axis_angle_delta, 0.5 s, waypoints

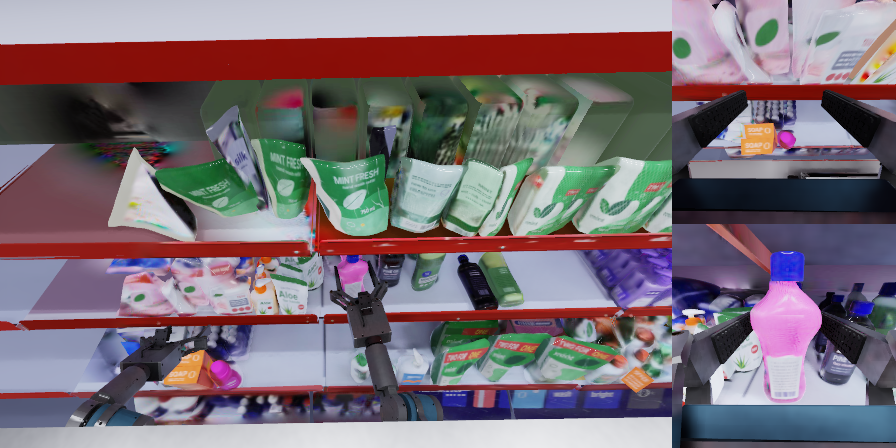R 567 -41 174, 98 16 -8, 16 -99 2, 80. L 456 386 67, 76 0 -65, 0 -100 0, 92. Base. Camera 49 -1 848, 71 0 -71, -1 -100 -1

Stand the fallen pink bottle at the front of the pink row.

right position: 0.0 0.0 -1.0; rotation: -0.33 0.81 -0.48 1.2; gripper: 7.7
left position: 0.0 0.0 0.0
base: 0.0 0.0 0.0
